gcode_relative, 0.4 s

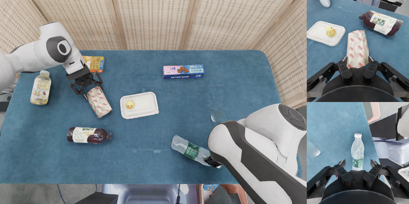R 356 -215 118, -18 23 -96, -92 31 24, 85. L 564 325 35, -45 -35 -82, -60 80 0, 69. Camera 287 1 760, 35 3 -94, 12 -99 1

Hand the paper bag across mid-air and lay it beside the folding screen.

T1 G91 G1 X-2.8 Y-0.2 Z-6.4 A0.0 B0.0 C0.0 S84.9
T2 G91 G1 X0.1 Y0.2 Z-7.4 A-0.1 B0.0 C-0.3 S52.0
